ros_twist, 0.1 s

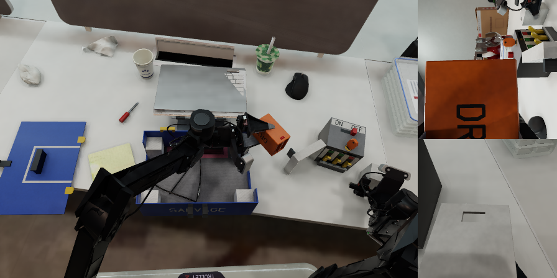R 301 -557 39, 79 -35 -50, -40 -92 0, 52. L 380 -189 210, 5 -100 0, -1 0 -100, 68. Camera 4 8 850, 49 -5 -87, -4 -100 4

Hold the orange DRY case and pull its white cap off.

right_twist: {linear: {x: 0.008, y: -0.010, z: 0.018}, angular: {x: -0.01, y: -0.07, z: -0.03}}
right_gripper: {position: 0.016}
left_twist: {linear: {x: 0.000, y: 0.000, z: 0.000}, angular: {x: 0.00, y: 0.00, z: 0.00}}
left_gripper: {position: 0.027}
